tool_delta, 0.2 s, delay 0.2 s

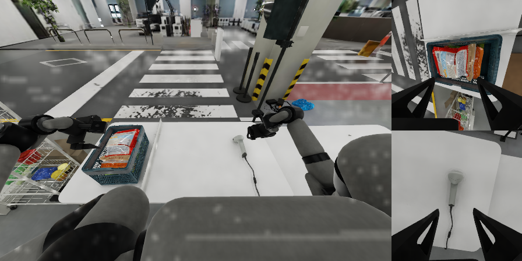R 316 491 454, -7 91 41, 98 -1 20, 70. L -412 399 359, 18 91 38, 2 38 -92, 89. Base. Camera 677, 0 71 71, 100 0 0

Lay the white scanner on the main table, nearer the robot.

R497494546497499507501 L498516529504497499500 B500500500
